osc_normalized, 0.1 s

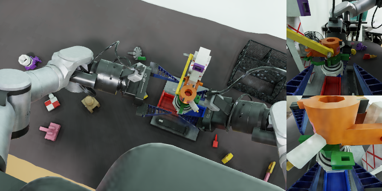R 398 -5 57, -1 90 -43, 100 1 0, 63. L 390 38 121, 11 -99 -10, -99 -11 0, 95. Camera 114 21 892, 30 12 -95, 36 -93 0

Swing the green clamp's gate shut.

[0.000, 0.000, 0.000, 0.000, 0.000, 0.000, -0.02, -0.005, -0.030, 0.001, 0.000, 0.000, 0.000, -0.86]
